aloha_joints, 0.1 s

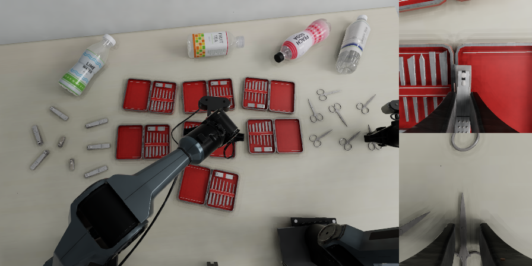R joints -50 114 -62 15 37 -61, 264 -557 13, 21 0 -98, 0 -100 0, 24. L joints -47 132 -99 8 58 -46, 307 -51 32, 15 0 -99, -19 -98 -3, 12. Camera 156 -4 702, 24 -1 -97, -9 -100 -1
[-0.813, 2.300, -1.724, 0.137, 1.007, -0.796, 0.12, -0.865, 1.998, -1.078, 0.265, 0.638, -1.073, 0.24]

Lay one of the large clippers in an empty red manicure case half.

[-0.818, 2.290, -1.722, 0.154, 0.993, -0.811, 0.00, -0.860, 2.008, -1.060, 0.268, 0.617, -1.079, 0.24]
